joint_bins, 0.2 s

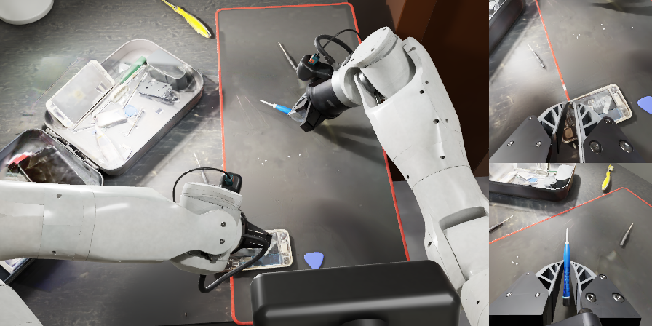R joints -45 -81 70 -56 -29 37 66, 589 -66 42, 30 48 -82, 85 -53 -1, 9. L joints 4 -47 28 -122 -125 10 58, 354 73 45, 40 -14 -91, -33 -94 0, 9. Camera -38 73 910, 52 -3 -86, -6 -100 0

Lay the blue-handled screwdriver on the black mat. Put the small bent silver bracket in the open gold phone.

132 126 128 137 128 124 125 11 129 130 130 125 130 126 129 17
